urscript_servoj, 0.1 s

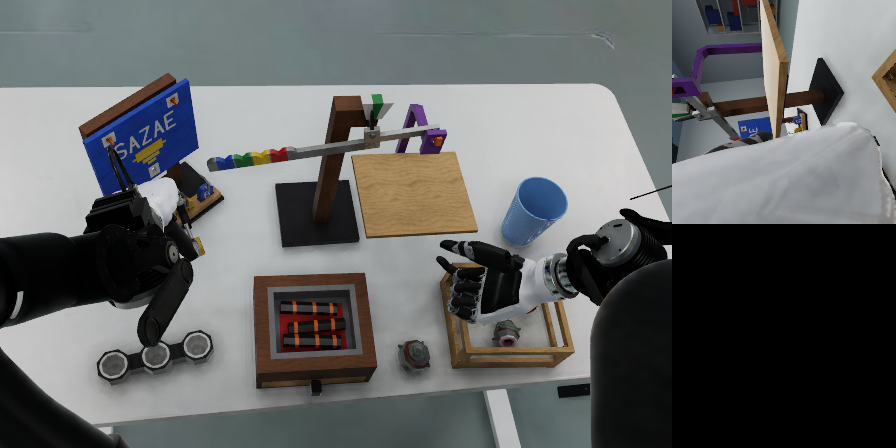R joints 97 -38 -28 99 88 -25 -9, 410 -70 106, 80 55 -23, -22 -9 -97, 23, tips -45 124 183, -47 169 202, -49 123 148, -68 130 137, -88 137 128. L joints -115 45 57 -104 23 20 19, 427 263 121, 8 -57 -82, 94 30 -12, 23, tips 36 113 189, 39 174 200, 43 125 148, 65 130 140, 85 134 133. Camera 21 201 850, 50 -15 -86, -7 -99 13
servoj([1.6856, -0.6554, -0.4939, 1.7310, 1.5313, -0.4331, -0.1511]) # right
rq_move(193) # right
set_thumb([-0.045, 0.124, 0.183]) # right
set_index([-0.047, 0.169, 0.202]) # right
set_middle([-0.049, 0.123, 0.148]) # right
set_ring([-0.068, 0.130, 0.137]) # right
set_little([-0.088, 0.137, 0.128]) # right
servoj([-2.0074, 0.7862, 0.9916, -1.8165, 0.4003, 0.3413, 0.3287]) # left
rq_move(193) # left
set_thumb([0.036, 0.113, 0.189]) # left
set_index([0.039, 0.174, 0.200]) # left
set_middle([0.043, 0.125, 0.148]) # left
set_ring([0.065, 0.130, 0.140]) # left
set_little([0.085, 0.134, 0.133]) # left

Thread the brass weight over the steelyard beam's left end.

rq_move(179) # right
set_index([-0.047, 0.168, 0.202]) # right
servoj([-2.1534, 0.9673, 1.0416, -1.7514, 0.5031, 0.1240, 0.1742]) # left
rq_move(255) # left
set_index([0.039, 0.173, 0.200]) # left
